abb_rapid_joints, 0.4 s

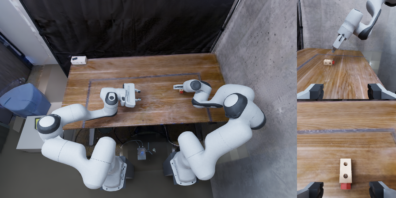R joints 110 -41 -129 -127 -102 165 110, 564 -338 115, 50 1 -87, -1 -100 -1, 58. L joints 72 80 -72 -138 1 156 144, 481 40 167, 0 -97 -26, -100 -2 6, 56. Camera -108 5 1221, 46 -3 -89, -7 -100 0
T_ROB_R: MoveAbsJ [110.4,-41.3,-128.8,-126.9,-101.9,165.2,110.5], vmax, fine, tool0;
T_ROB_R: g_MoveTo 57.5;
T_ROB_L: MoveAbsJ [72.4,80.4,-72.2,-138.2,1.3,156.3,144.4], vmax, fine, tool0;
T_ROB_L: g_MoveTo 56.5;

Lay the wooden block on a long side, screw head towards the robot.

T_ROB_R: MoveAbsJ [110.4,-40.6,-128.7,-127.3,-101.6,165.1,110.3], vmax, fine, tool0;
T_ROB_R: g_MoveTo 59.0;
T_ROB_L: g_MoveTo 56.8;
